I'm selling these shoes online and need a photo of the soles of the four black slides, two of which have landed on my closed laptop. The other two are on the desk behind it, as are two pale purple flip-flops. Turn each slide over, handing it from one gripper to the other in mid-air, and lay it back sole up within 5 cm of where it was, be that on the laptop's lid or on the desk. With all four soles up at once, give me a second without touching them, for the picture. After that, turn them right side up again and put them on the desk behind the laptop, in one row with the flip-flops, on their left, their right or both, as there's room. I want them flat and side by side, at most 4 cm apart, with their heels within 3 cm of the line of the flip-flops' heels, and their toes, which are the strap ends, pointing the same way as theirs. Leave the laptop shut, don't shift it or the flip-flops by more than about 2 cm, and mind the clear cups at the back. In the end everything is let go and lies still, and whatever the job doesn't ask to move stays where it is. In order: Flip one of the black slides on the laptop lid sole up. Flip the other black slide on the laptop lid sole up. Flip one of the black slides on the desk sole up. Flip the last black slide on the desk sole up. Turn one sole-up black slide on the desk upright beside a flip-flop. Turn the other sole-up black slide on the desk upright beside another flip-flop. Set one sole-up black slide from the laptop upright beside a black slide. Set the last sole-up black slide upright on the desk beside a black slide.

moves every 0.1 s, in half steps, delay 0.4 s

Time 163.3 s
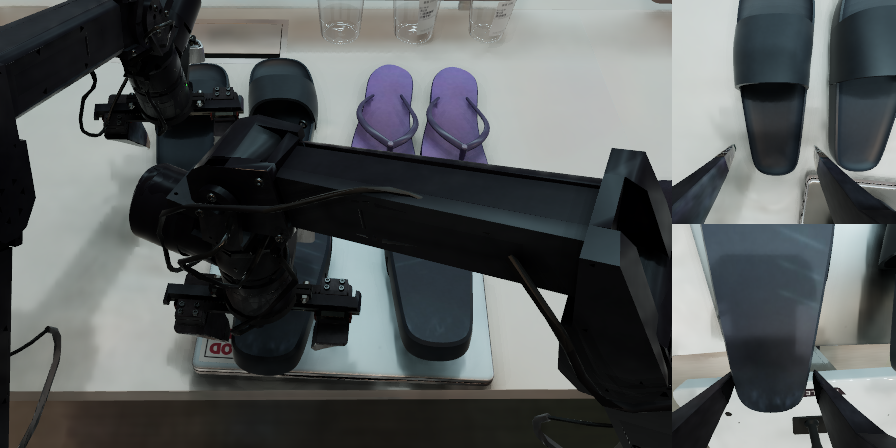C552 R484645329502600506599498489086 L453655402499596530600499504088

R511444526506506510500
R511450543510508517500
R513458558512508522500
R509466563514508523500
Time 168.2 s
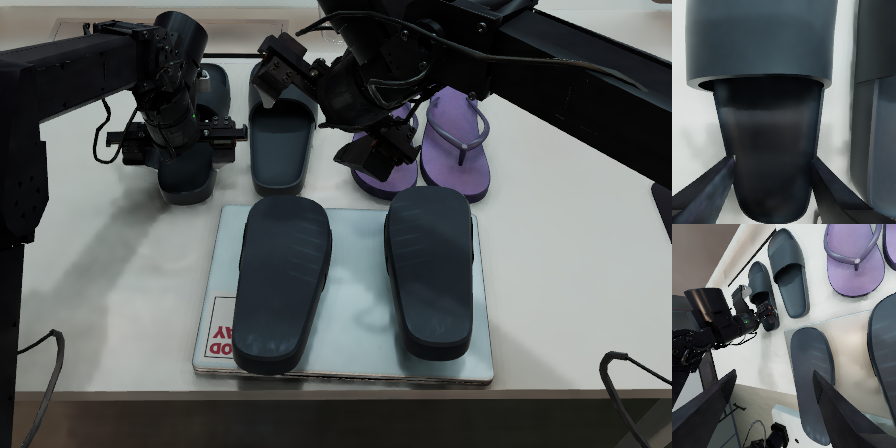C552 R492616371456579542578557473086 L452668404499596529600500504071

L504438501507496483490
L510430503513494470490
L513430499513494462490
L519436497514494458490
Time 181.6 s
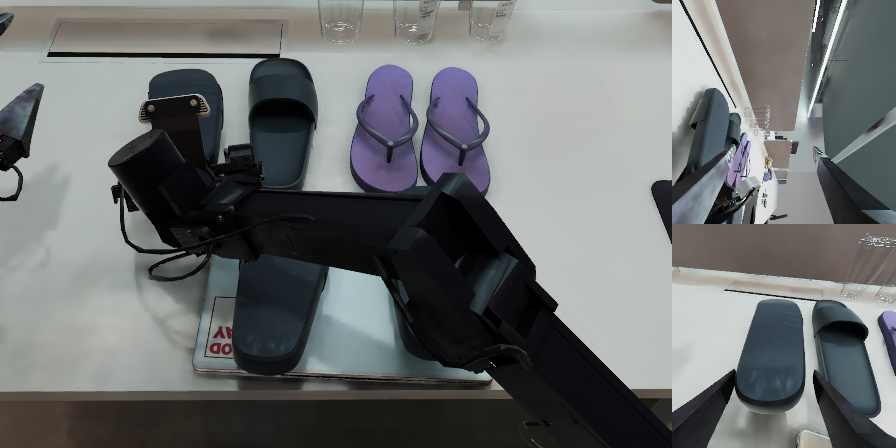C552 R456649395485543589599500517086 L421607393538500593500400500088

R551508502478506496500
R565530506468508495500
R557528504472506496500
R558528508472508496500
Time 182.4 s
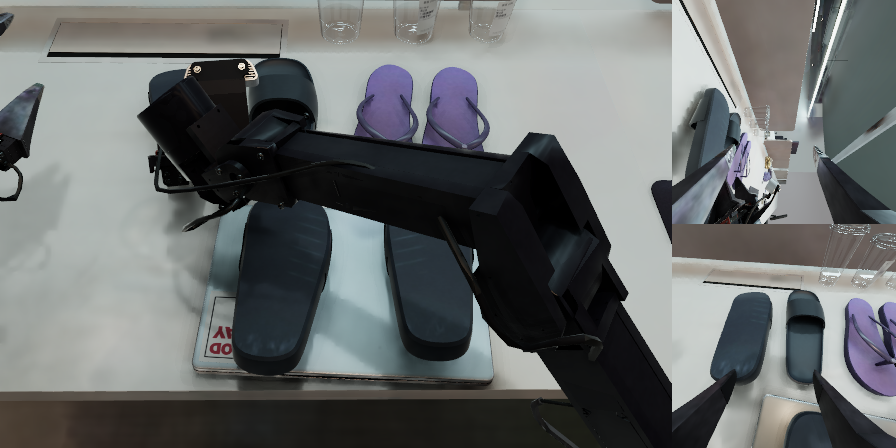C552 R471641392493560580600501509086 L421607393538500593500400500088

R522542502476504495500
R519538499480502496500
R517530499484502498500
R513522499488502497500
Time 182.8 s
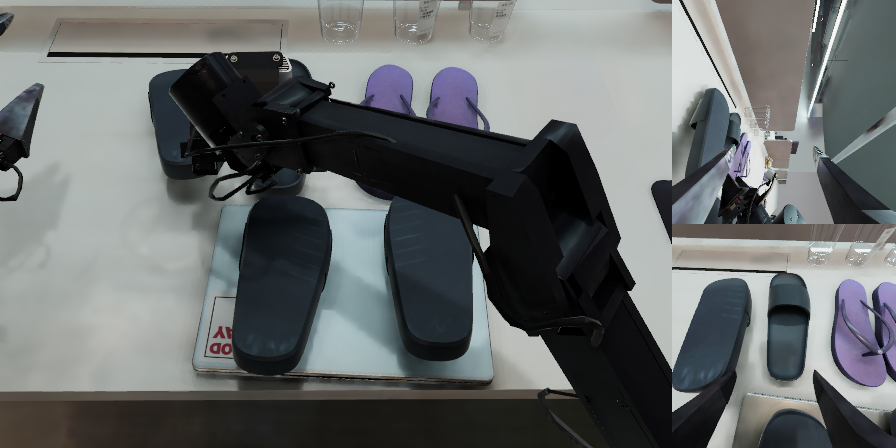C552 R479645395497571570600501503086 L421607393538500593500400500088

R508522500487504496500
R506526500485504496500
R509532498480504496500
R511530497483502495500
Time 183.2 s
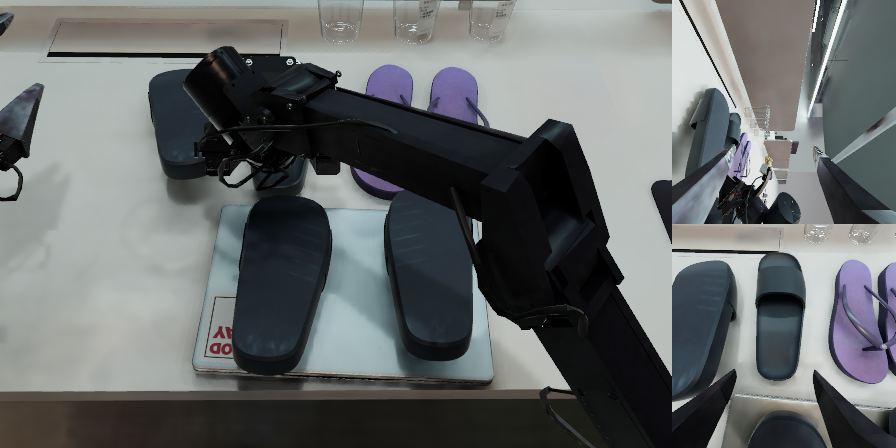C552 R482649395499577564600501501086 L421607393538500593500400500088

R510522494488502497500
R506516493493500496500
R504512495
R504512495
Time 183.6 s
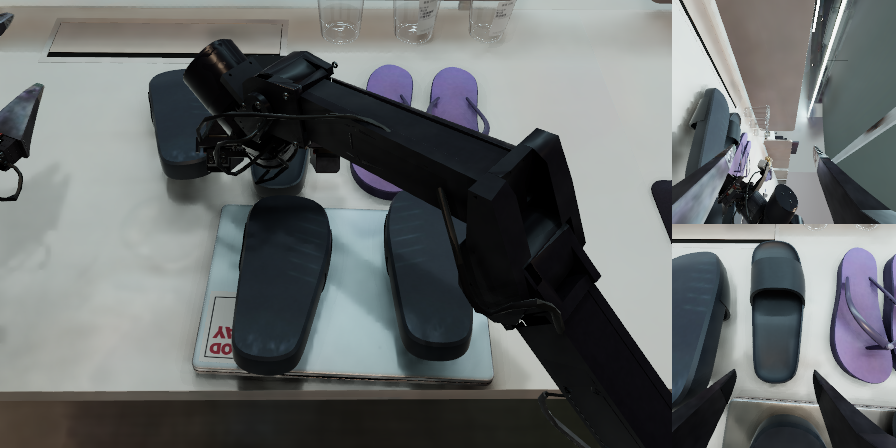C552 R483651397501582558600500498086 L421607393538500593500400500088

R504512495
R504512495
R503510497
R501506498
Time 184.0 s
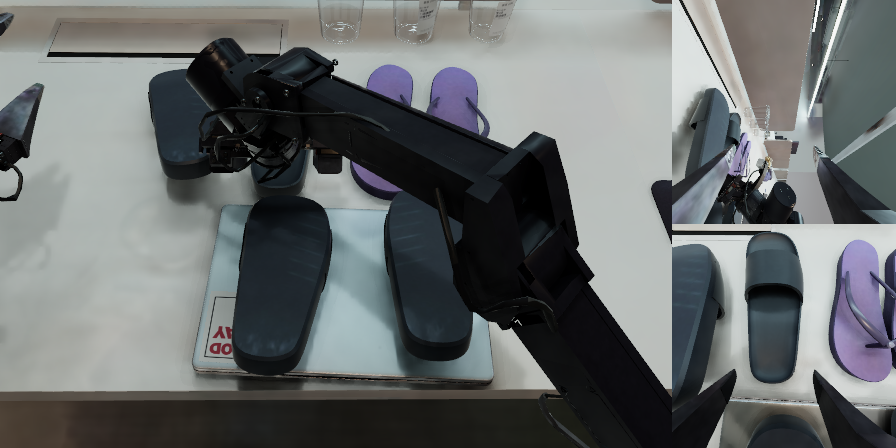C552 R483652397502583556600500497086 L421607393538500593500400500088

hold
hold
hold
R496518507
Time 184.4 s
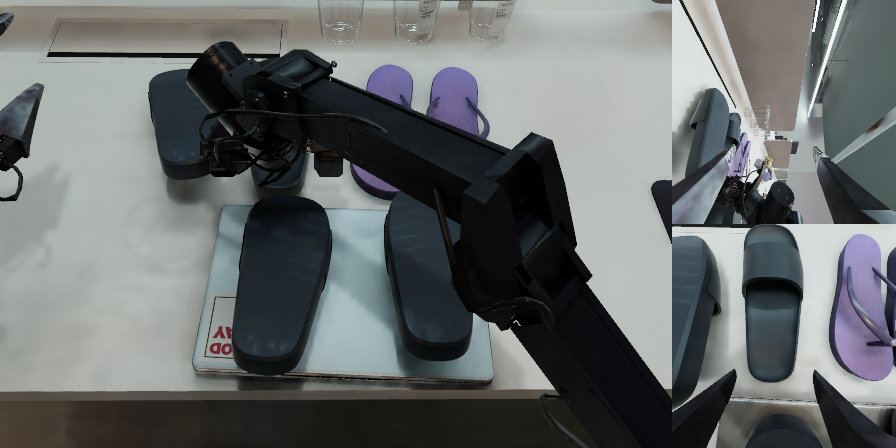C552 R484653396502584555600499498086 L421607393538500593500400500088

R490536514501500502500
R491548518
R491550518
R496540515
R497530510
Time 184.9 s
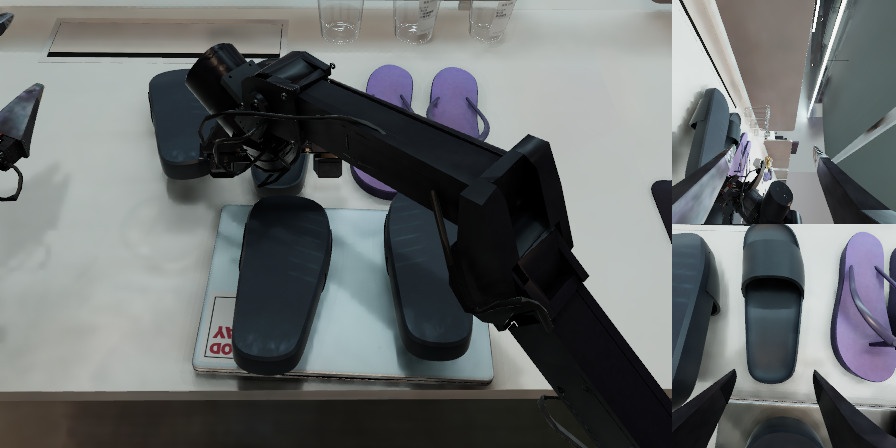C552 R483655397502584554600499498086 L421607393538500593500400500088

R498518508
R498510506
R497506503502500501460
R498502501502500501460
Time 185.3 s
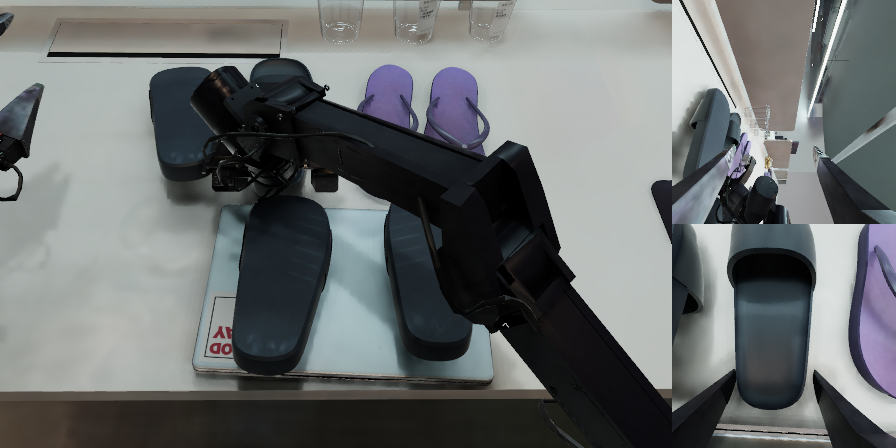C552 R482664399502584554600499497086 L421607393538500593500400500088

R499502502500500500460
R499502502500500500460
R500502500500500500460
R500502500500500500460
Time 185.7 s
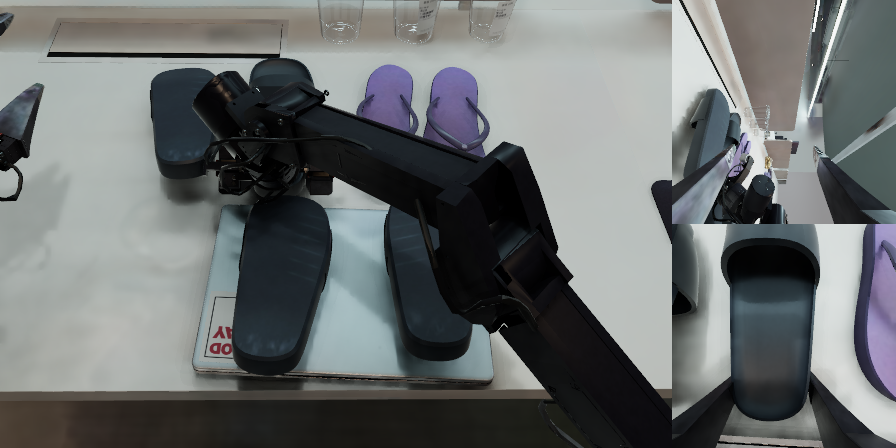C552 R482665400502584555600500497068 L421607393538500593500400500088

R505486497
R509468490
R513454485500500508490
R515442485501500519490
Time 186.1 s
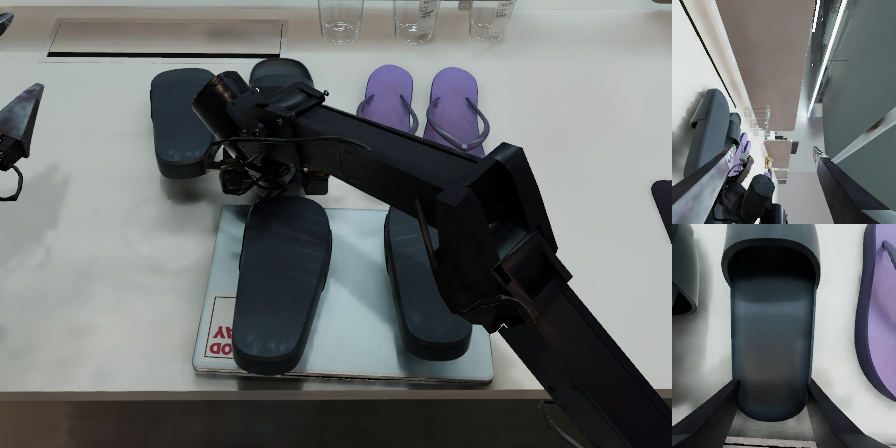C552 R482666400502584555600500497063 L421607393538500593500400500088

R506432493505500535490
R499422504510502544490
R495420505511502549490
R495422505509504550490
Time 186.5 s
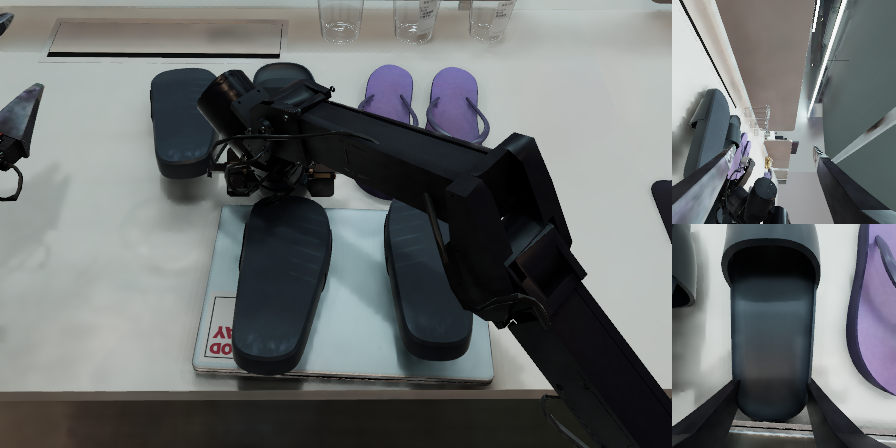C552 R484664396500586552600501498063 L421607393538500593500400500088

R491422502509502550490
R489420501509502550490
R489418501509502550490
R491418502509500550490
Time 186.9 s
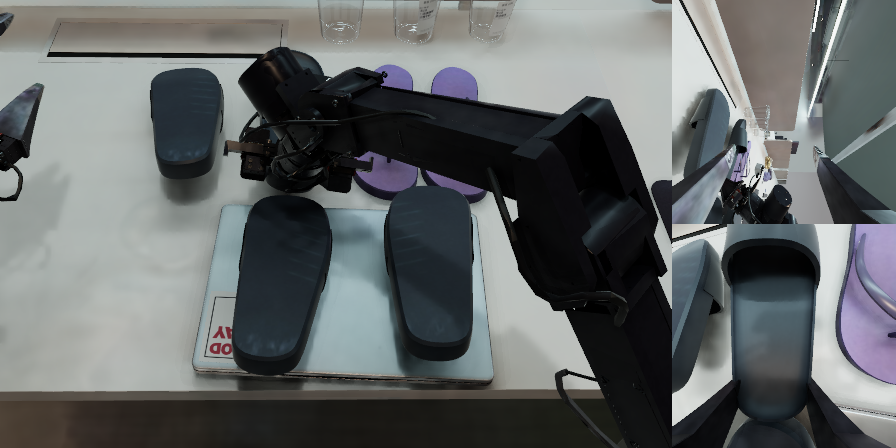C552 R487655394481583552597524497063 L421607393538500593500400500088

R492418500509500550490 L516502496500504500500
R490418497509500550490 L533504493500510500500
R488418497509500550490 L558506487502518501500
R490418497509500548490 L574506481502522501500
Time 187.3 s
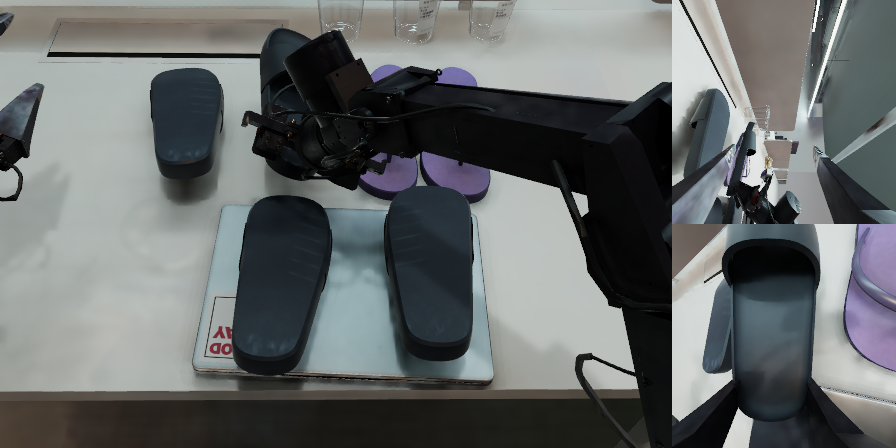C552 R487646392460575552587549495063 L421607393538500593500400500088

R491432502511500536490 L558502485502518501500
R492436500510500532490 L556502485502514501500
R493438496509500534490 L565504483502514501500
R493434494509500536490 L578504483502516501500
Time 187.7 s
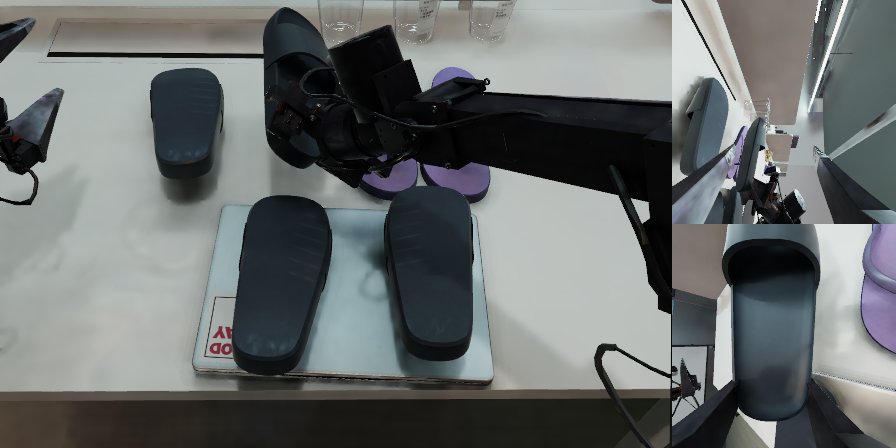C552 R488637389442562552570571494063 L429608391544500590499400500088

R494440500511500528490 L547502488502510501500
R495442496511498528490 L547502488502508501500
R496442491510498530490 L560504486502510501500
R496438486509498534490 L576504482502516501500
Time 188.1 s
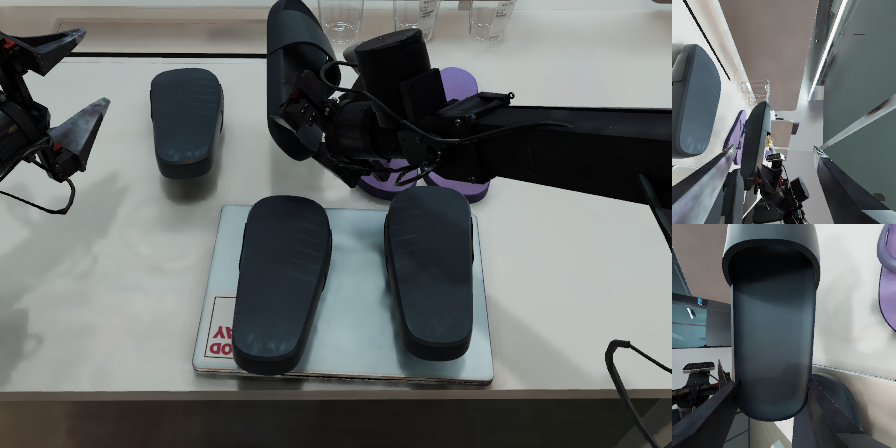C552 R488632388433551553557582493063 L442609388555500584499400500088

R494442492511500526490 L547502488502510501500
R495446488511500528490 L546504490502508501500
R497450481510498530490 L557508489500510500500
R498452477510498532490 L565508485500514500500
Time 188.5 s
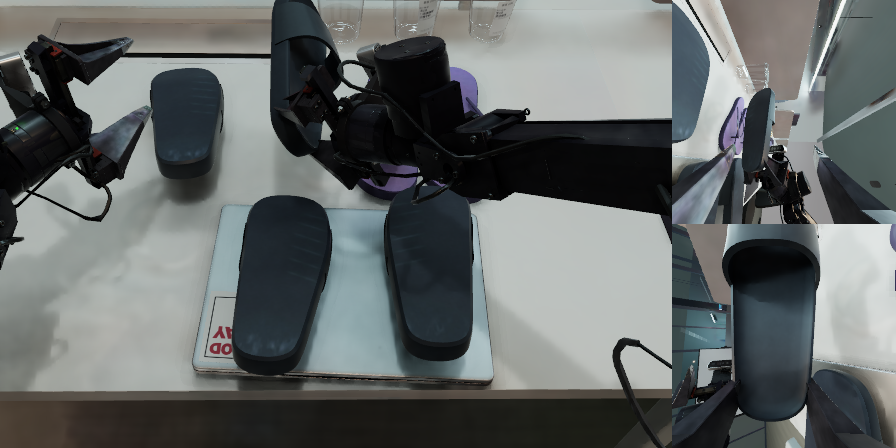C552 R488628386427542554545589492063 L453610386562500579499400500088

R497452482511498528490 L544506490500510500500
R496446484513498529490 L535504493502508501500
R497446482513498529490 L533502495502508501500
R497446482511498526490 L531500494502510499500
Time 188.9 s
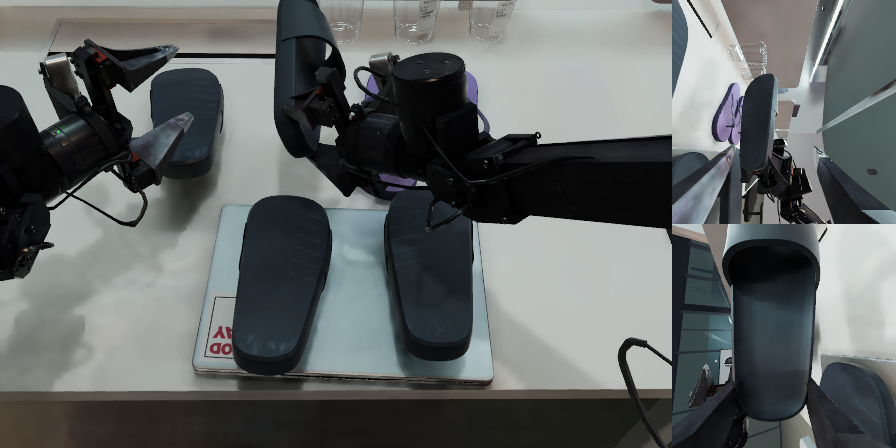C552 R488626382423532555533594492063 L464611383568500573499400500088

R498450485510498524490 L524498494502508499500
R499452487511498520490 L520498495502508499500
R498458491512498518490 L516498496502506501500
R496454491512498518490 L514498496500506500500
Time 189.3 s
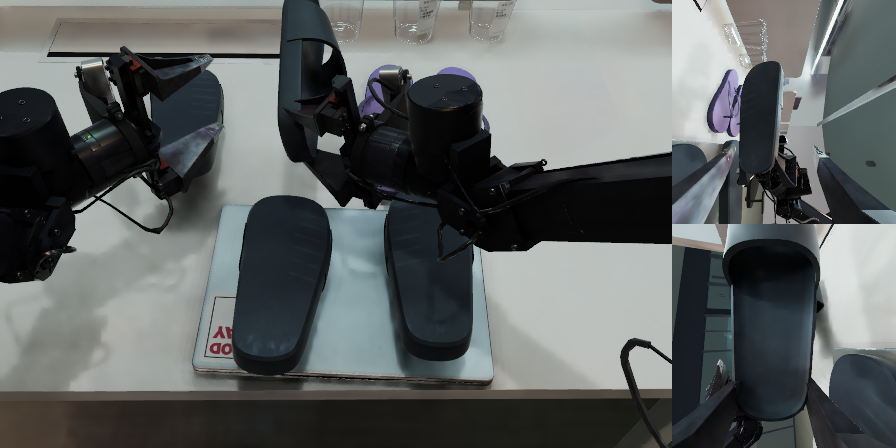C552 R489624379420521556520598492063 L472612382573500569500400500088

R496452491511498520490 L516500494500508500500
R499452489511498520490 L518502495500510500500
R500452492511498520490 L516504496500508500500
R500458494510498515490 L509500496
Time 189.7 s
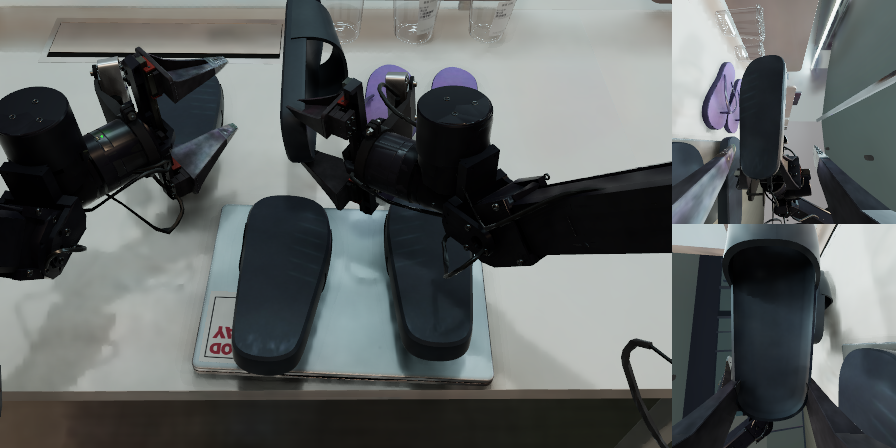C552 R489621377418514556512599492063 L475612381575499566499400499088

R497462495511498512490 L505498497
R497466497510498507490 L502496499
R497468497510498507490 L502498499
R497470497509498505490
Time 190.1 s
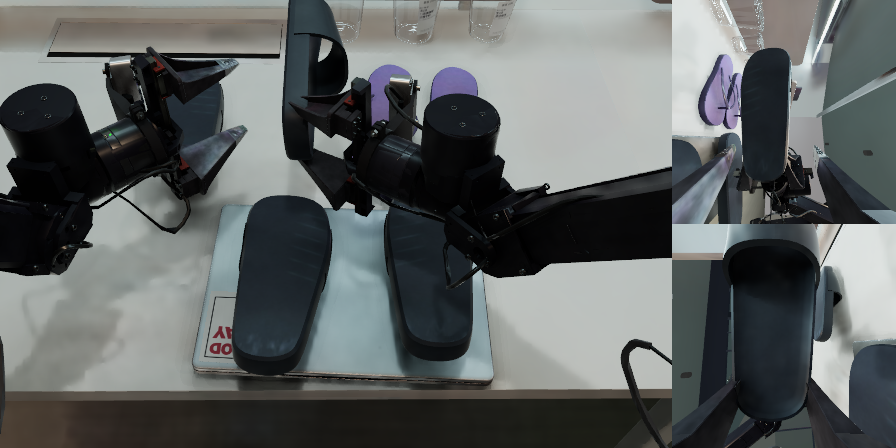C552 R489619376418509556505600493063 L477612381578500562499400500088

R499472498509500505490
R499482498505500504490
R500490500
R500496500
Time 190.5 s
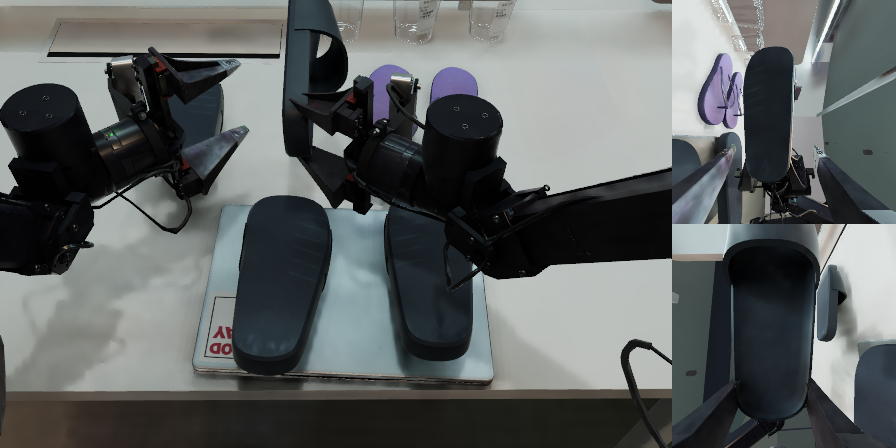C552 R489618376417506556503600494063 L478612380578499562499400500088

hold
hold
hold
hold
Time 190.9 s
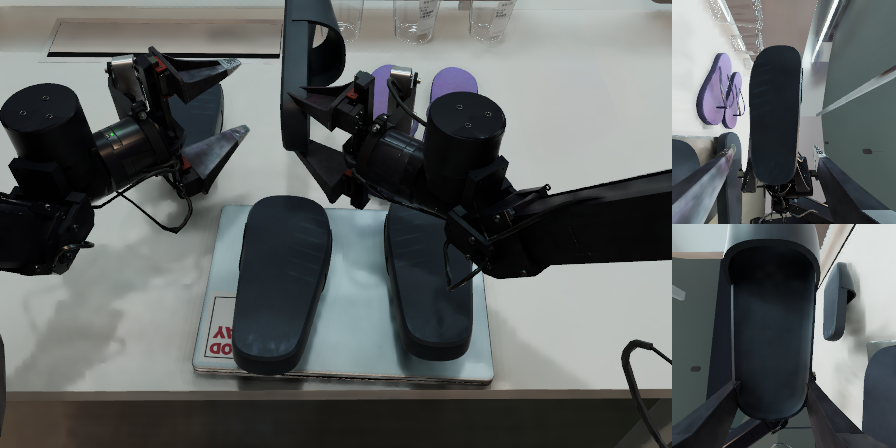C552 R488615375417503555501600496063 L478612380579499562499400499088

hold
L525502501499502502500
L545504502501504502500
L540504505
L530504511
L525498513
L525498513
L520498512
